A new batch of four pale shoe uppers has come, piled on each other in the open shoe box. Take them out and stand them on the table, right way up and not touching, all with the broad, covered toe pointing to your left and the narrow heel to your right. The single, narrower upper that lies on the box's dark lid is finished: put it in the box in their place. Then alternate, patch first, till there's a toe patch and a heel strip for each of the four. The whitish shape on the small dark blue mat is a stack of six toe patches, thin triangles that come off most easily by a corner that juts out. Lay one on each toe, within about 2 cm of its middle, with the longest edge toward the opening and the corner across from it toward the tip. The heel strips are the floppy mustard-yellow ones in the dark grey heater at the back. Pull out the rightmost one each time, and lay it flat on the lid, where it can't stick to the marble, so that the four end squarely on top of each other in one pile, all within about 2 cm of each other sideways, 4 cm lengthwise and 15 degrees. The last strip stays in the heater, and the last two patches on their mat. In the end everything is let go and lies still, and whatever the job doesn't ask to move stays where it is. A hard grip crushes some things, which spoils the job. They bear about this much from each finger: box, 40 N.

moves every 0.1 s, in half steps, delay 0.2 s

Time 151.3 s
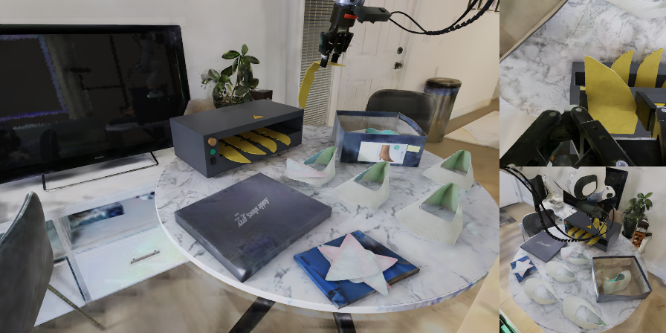C527 R562529485484597519424500435051e623438368

R501496498
R501496498
hold
hold
hold
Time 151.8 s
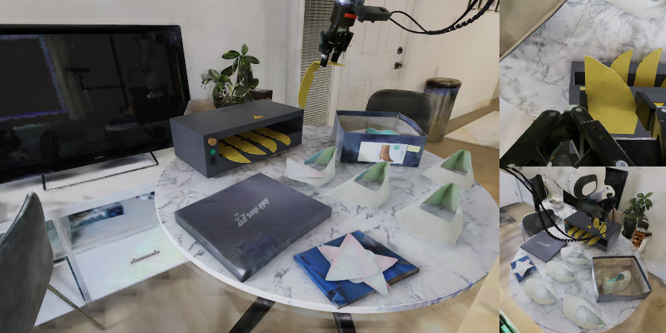C527 R562528485484597519424500435051e624438368

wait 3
R482504480500492498490
R465506460498486499490
R447506439498480499490
R438506427498476499490
R434506422500472498490
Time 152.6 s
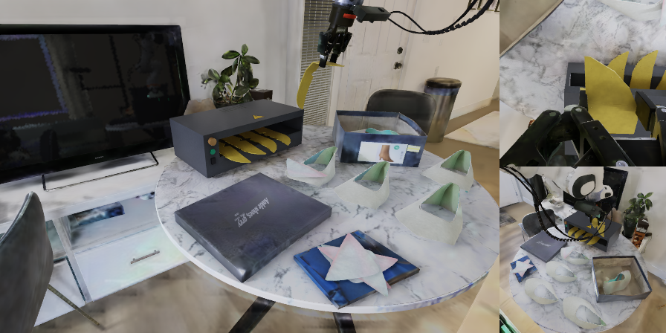C527 R557529480484597517427499432051e623437366

R454504442501478498490
R456504443501478498490
R454504444501476498490
R447506437501472498490
R456504451502478500490
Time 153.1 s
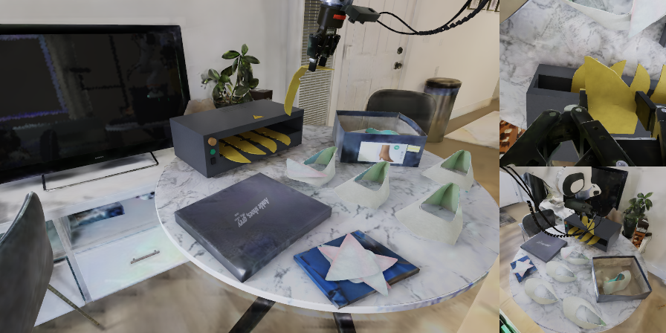C527 R548530468483598513434499425051e622435362

R454504448502476500490
R451504447502476500490
R443506438502474500490
R455504452502478500490
R452504448502476500490
